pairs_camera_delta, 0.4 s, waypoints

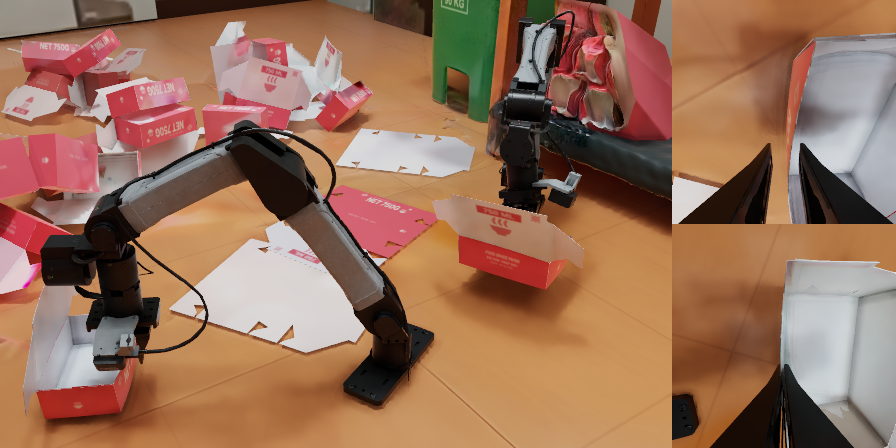R 370 14 1302, 12 98 16, -54 20 -81, 3. L -325 209 1063, -3 88 48, -99 4 -13, 30. Camera 736, -1 -88 -48

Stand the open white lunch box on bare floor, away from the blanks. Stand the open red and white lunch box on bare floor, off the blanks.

R: position x=+53 y=+5 z=+5 rotation rx=+0.2 ry=-17.5 rz=-11.7 grip=-2 | L: position x=+0 y=-2 z=+0 rotation rx=-0.1 ry=+0.2 rz=+0.1 grip=+1
